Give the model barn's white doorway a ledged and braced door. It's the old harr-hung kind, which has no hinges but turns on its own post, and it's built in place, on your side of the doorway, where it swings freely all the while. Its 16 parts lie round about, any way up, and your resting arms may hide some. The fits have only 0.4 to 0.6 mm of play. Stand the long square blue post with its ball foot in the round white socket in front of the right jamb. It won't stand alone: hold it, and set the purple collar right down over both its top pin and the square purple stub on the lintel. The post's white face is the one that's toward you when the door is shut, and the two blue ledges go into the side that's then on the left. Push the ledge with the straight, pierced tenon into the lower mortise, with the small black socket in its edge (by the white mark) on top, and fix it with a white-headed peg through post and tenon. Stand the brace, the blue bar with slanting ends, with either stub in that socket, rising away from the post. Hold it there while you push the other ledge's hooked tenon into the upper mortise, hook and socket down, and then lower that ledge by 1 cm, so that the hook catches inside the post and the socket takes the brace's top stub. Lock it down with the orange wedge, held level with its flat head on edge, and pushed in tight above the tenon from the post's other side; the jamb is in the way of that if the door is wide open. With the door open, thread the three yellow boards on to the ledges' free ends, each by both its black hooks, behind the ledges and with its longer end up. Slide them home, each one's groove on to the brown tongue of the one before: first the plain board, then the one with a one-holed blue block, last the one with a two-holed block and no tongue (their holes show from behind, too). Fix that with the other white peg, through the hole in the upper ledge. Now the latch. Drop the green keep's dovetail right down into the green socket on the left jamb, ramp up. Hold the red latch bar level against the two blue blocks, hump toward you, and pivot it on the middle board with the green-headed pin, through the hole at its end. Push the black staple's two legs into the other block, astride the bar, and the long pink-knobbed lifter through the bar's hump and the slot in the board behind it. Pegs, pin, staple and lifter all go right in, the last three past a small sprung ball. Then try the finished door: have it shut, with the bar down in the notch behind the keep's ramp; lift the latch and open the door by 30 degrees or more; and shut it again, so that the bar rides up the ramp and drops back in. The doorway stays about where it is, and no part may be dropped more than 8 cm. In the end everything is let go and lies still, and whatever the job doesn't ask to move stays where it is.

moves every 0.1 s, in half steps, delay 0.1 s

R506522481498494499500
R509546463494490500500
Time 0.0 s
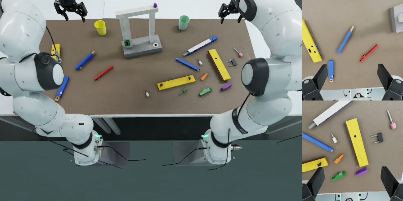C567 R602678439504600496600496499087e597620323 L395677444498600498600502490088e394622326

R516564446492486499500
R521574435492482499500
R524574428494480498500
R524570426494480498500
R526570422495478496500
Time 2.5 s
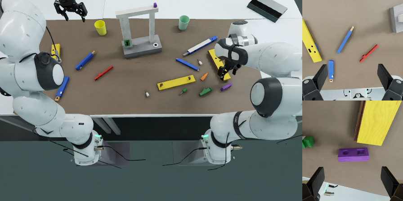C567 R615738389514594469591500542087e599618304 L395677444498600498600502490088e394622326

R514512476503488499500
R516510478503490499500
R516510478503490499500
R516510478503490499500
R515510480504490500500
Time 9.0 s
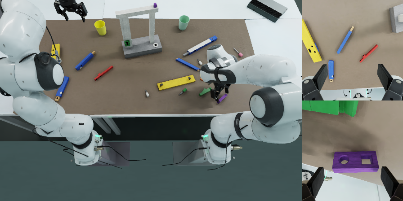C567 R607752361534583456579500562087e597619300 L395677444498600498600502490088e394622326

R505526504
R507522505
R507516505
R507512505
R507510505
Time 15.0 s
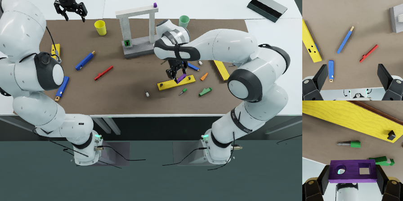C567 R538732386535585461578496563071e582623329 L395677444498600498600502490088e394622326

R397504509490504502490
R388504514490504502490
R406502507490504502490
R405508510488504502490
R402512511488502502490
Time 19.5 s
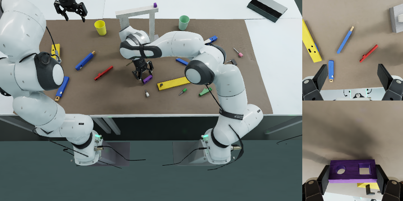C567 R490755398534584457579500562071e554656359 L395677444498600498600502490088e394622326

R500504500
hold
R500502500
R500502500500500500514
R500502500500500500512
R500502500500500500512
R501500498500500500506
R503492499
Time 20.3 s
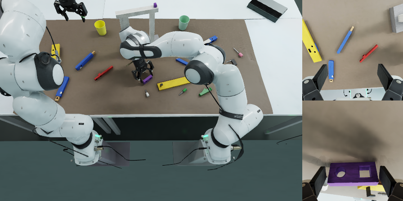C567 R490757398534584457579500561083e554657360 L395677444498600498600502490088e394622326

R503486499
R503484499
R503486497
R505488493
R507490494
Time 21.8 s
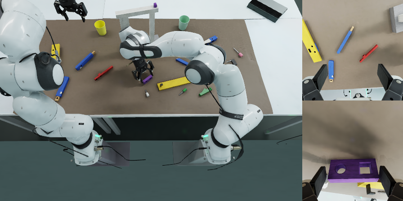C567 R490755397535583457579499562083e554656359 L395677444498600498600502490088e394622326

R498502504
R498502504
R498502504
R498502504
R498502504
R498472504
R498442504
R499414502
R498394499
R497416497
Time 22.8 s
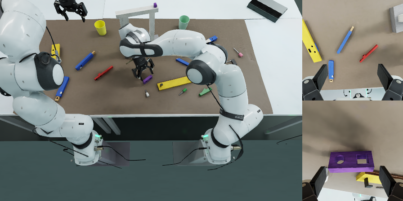C567 R491749398534584458579499562083e555654358 L395677444498600498600502490088e394622326

R493448495
R516470509503510499500
R538478524510520498500
R547480528512524496500
R561474536520528498500
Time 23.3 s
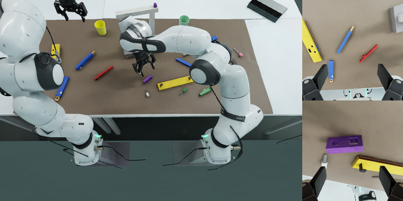C567 R494739403533586461582494557083e559648355 L395677444498600498600502490088e394622326

R567468537525530497500
R560470527523526497500
R566470529524526495500
R569472533526528494500
R559480531524526495500
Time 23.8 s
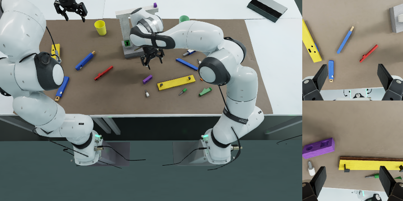C567 R506734411529591469590485540083e566640351 L395677444498600498600502490088e394622326

R563482535526528496491
R568484539528530494491
R562488534524526495493
R565492536524526495496
R567494541526528496500
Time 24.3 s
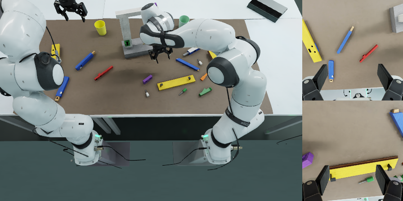C567 R518731419527594479595478521074e572633345 L395677444498600498600502490088e394622326

R559496535524526495500
R564498539526526496493
R567498543528528494493
R558500537526526496494
R564500539526528496495
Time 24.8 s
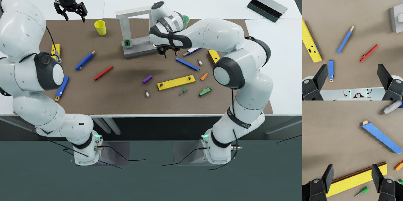C567 R529731428527596489596473503063e577630342 L395677444498600498600502490088e394622326

R567498543528530496495
R559498540525526497500
R563498541526526496500
R566498545528528496500
R557498539526526496500
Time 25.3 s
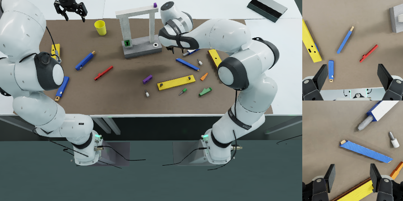C567 R543732437529596501594472481058e580628339 L395677444498600498600502490088e394622326

R563498541526528496494
R566498545528530496494
R559496542525528497494
R561498545528528496500
R566498549528530496500
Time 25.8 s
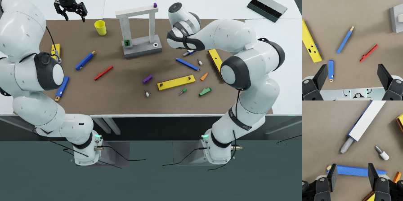C567 R556733446533594511588474461052e583627338 L395677444498600498600502490088e394622326

R558498543526526496500
R561500545526528496500
R566504549528530496500
R557504545525528497500
R560512549528528496500
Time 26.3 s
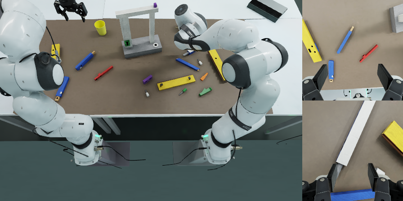C567 R568733454538590520579479443052e585627339 L395677444498600498600502490088e394622326

R564518555529530497500
R553520550526528496500
R555528555526528496500
R554532557526528496500
R552534558525526497500
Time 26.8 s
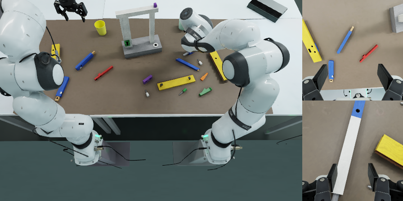C567 R580735461544585528568488428052e586627341 L395677444498600498600502490088e394622326

R535528547518520499500
R530522543514518497500
R526516541514516497500
R525512545515514495500
R522512546514514497500
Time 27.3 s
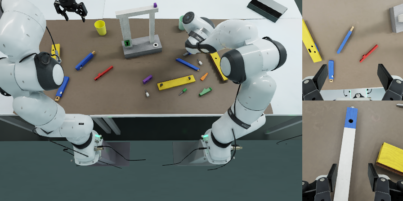C567 R587740464548583530560494420052e585629345 L395677444498600498600502490088e394622326

R518512544512512496500
R517510544512510496500
R514508545512510496500
R515508543512510496500
R515508543510510496500
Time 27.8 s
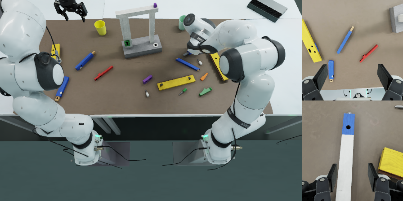C567 R590741466550581532556498417052e585630346 L395677444498600498600502490088e394622326

R509506541508508497500
R505504539508506497500
R502502538506504496500
R501500535505504498500
R500500532505504498500
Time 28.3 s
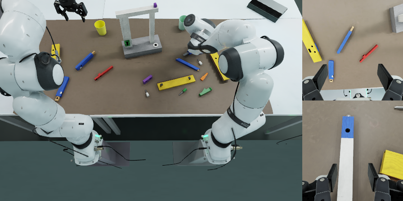C567 R591742468551580532555499416052e585631348 L395677444498600498600502490088e394622326

R500500532505504498500
R501502529505504498500
R500502522
R500502511
hold
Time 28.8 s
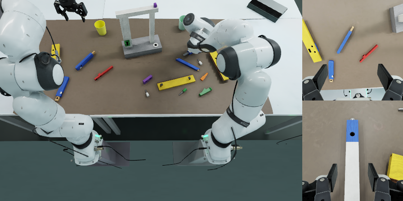C567 R591743472552579533553500415052e584633350 L395677444498600498600502490088e394622326

R499494497
R500492494
R500494494
R501494492
R501496492
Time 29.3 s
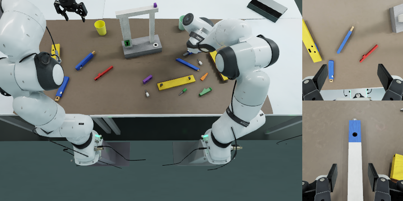C567 R591743472552579533553501415052e584633351 L395677444498600498600502490088e394622326

R501496492
R501496492
R501496492
R501496492
R501496492
R500498494
R500500494
R500502494
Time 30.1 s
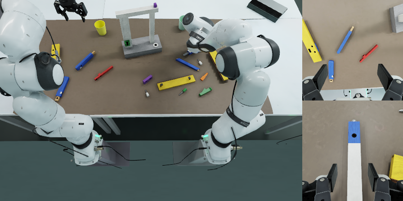C567 R591742472552579533553501415052e584633350 L395677444498600498600502490088e394622326

R500502494
R499502497
hold
hold
hold
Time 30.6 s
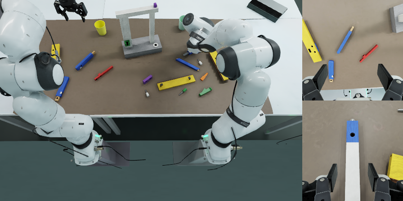C567 R591742471552579533553500415052e584633350 L395677444498600498600502490088e394622326

R499522502
R501540503
R500552504
R498558510
R498556516
R499552519
R500544520
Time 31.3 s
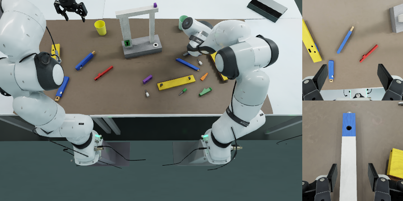C567 R592748469553579532553499415052e583634351 L395677444498600498600502490088e394622326

R500538522
R500536522
R500534522
R500534522
R500530522
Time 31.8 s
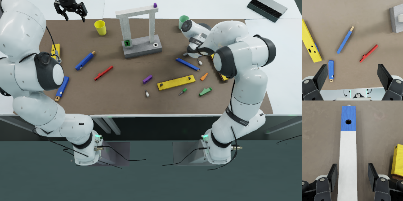C567 R592753469553579532553499415052e583635353 L395677444498600498600502490088e394622326

R500524522
R500520522
R500516522
R500514522
R500510520
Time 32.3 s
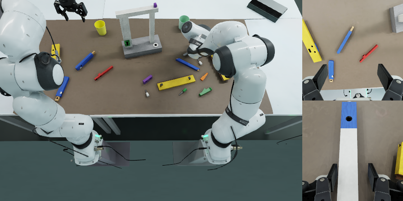C567 R592755470552579532553500415051e582636354 L395677444498600498600502490088e394622326

R498506514
R498502510
R498498504
R500496500
R502496496
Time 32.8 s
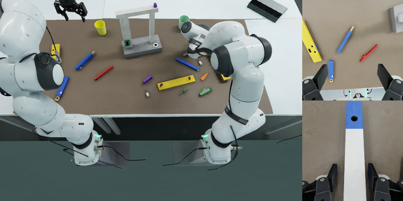C567 R591756472552579533553500415051e582638357 L395677444498600498600502490088e394622326

R500496496
R500496494
R500496494
R500496494
R500496494
R500496494
R500496494
R500496494498500499460
R500496494498500499460
R500498494498500499460
R502498494498500499466
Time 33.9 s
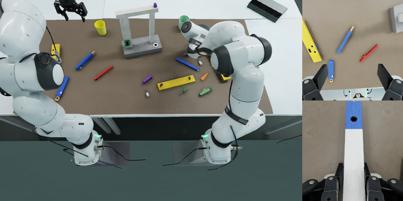C567 R591756472552579533553501415031e582638356 L395677444498600498600502490088e394622326

R502498494498500499470
R502498494498500499470
R502498494498500499470
R500498496
hold
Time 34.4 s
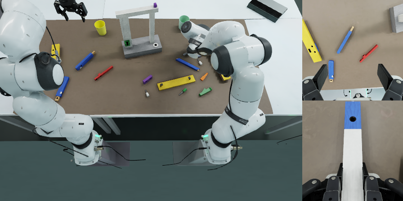C567 R592756472552579533553500415029e582638356 L395677444498600498600502490088e394622326

hold
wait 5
R500472500
R500444500
R497418501
R494404500500502504490
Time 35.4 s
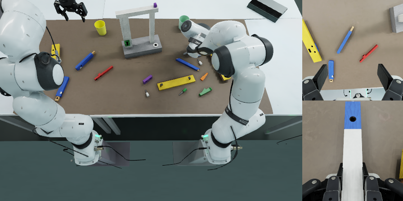C567 R592752472553578533553499416029e582636354 L395677444498600498600502490088e394622326

R463412495503512519490
R436426493504520532490
R417442491505524539490
R411452496505526541490
R434468503505522530490
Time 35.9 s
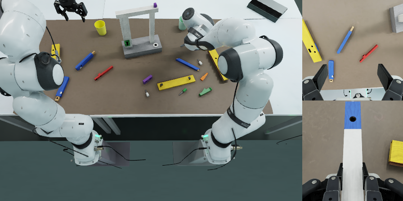C567 R581735469543585530544510411029e584630346 L395677444498600498600502490088e394622326

R433466505506524533490
R429464505506528537490
R418452500508534542490
R414442499509536545490
R415432495509538545490
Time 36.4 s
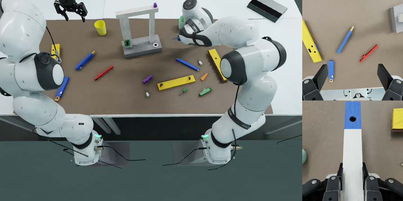C567 R567728467527592528528520406029e585628342 L395677444498600498600502490088e394622326

R417430491509538547490
R420428490509538547490
R420428490509538547490
R422428489509538547490
R420430489509538547490
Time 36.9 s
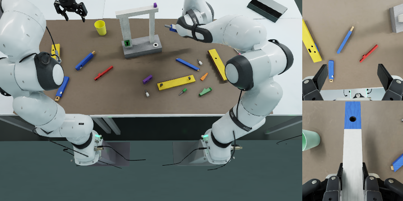C567 R552715464508595529505528404029e587625335 L395677444498600498600502490088e394622326

R420432489511538548490
R420432490510538550490
R418432488512538550490
R418432488510538550490
R419432486510538550490
